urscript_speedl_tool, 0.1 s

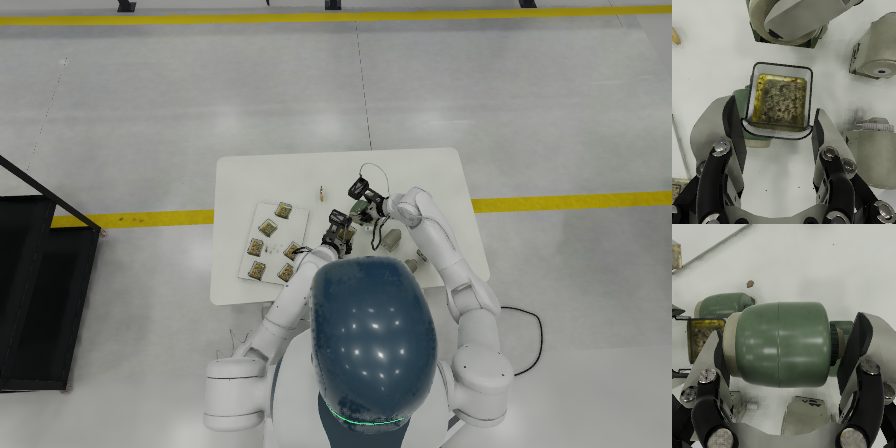R 101 1143 564, -57 76 31, 58 10 81, 88. L 45 1164 476, 37 63 68, 88 1 -48, 55. Camera 1298, 2 91 41, 100 -2 0

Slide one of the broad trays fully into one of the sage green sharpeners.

speedl(in_tool([0.000, 0.000, 0.000, 0.00, 0.00, 0.00]), a=5) # right
rq_move(161) # right
speedl(in_tool([0.032, -0.002, 0.041, -0.09, -0.06, 0.02]), a=5) # left
rq_move(184) # left
